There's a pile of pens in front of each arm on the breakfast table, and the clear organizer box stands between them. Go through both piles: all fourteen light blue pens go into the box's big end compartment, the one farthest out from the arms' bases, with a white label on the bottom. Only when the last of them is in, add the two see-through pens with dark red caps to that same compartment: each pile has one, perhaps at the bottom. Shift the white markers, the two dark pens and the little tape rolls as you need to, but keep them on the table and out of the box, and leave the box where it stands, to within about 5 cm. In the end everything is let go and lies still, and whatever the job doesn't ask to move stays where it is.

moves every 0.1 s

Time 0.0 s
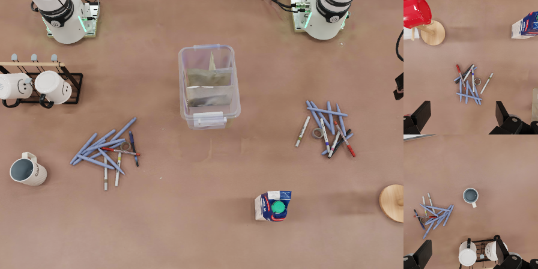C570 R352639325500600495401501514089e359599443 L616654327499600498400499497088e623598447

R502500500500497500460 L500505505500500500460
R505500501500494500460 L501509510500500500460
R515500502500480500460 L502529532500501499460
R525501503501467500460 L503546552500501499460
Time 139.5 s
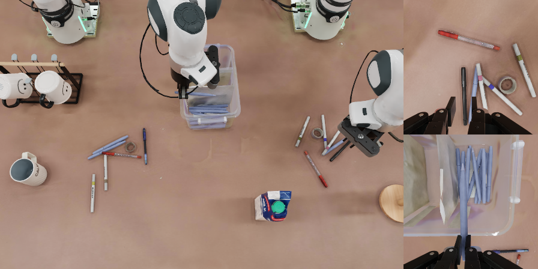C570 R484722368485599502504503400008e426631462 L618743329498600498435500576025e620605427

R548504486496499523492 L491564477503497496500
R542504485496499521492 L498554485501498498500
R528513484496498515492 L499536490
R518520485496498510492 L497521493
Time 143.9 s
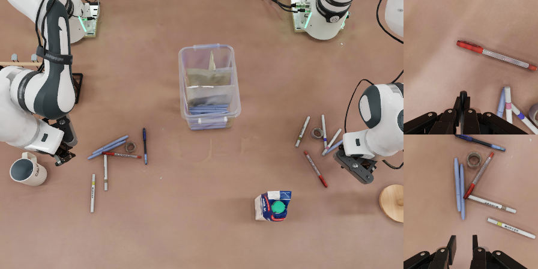C570 R393732322511599505544500410026e403619429 L620756316499600500432500573008e616617410

R504499504501497499500 L503522499
R502499503 L502517498
R501500502 L502511498
L501507498
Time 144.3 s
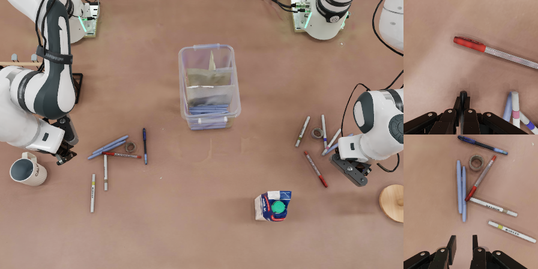C570 R394732323511599506546500411026e403619429 L620763316501600500432500573008e615621407

L501503498
hold
L501497499500502501518
L501496499500502501518
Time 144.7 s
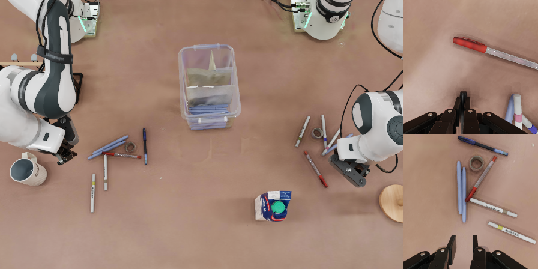C570 R394732323511599506547500412026e403619429 L620765316501600500432500573013e615622406

L502495499500502501518
L501496500500501500508
L500492501
L499488502
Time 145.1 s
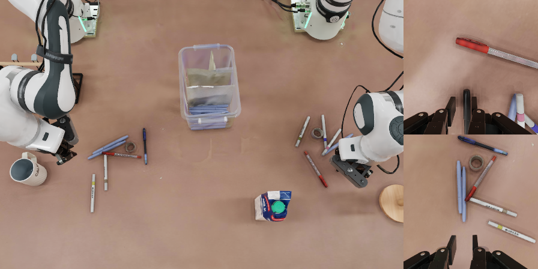C570 R394732323511599506546500411026e403619429 L621764315500600500433500574026e616621406

L499468503
L500449504
L503428510501501501500
L507415517500502501500
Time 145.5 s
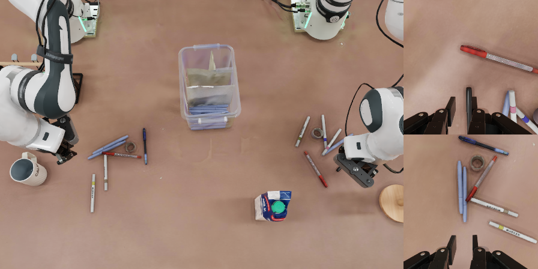C570 R394732323511599506546500411026e403619429 L620752313498600499433499574026e617617411

L521420539497504503500
L532432561495506505500
L543458585493508508500
L547478600492509511500
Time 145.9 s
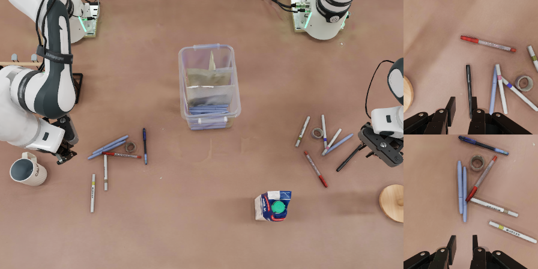C570 R394732323511599506546500411026e403619429 L629733324491599494438499579026e623605428

L543491597491509511500
L536497589492507510500
L519498564494505507500
L506497540496503504500
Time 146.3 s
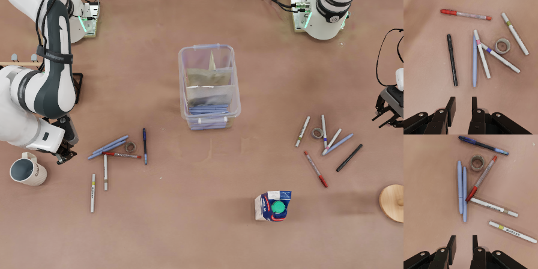C570 R394732323511599506546500411026e403619429 L641732346481597488444499583026e628598445

L497497521497501502500
L495498510
L496499507
L496500507
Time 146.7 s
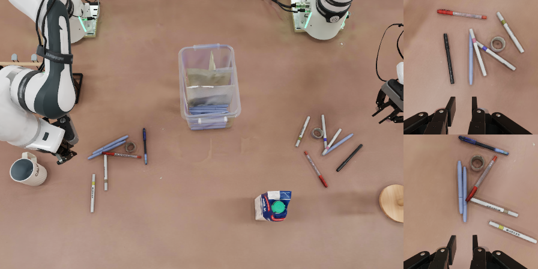C570 R394732323511599506546500411026e403619429 L641731348480597487445500584026e629597449

L496500507
L496500507
L496499507
L497498506
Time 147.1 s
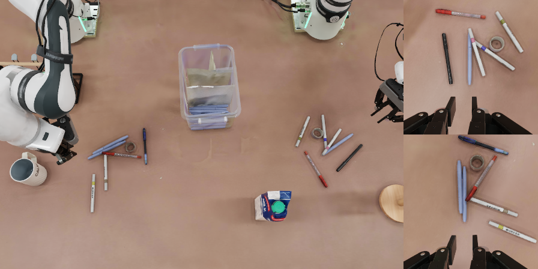C570 R394732323511599506546500411026e403619429 L641732349480597487445500584026e629597449

L498497504
L500497502
L500498500
hold
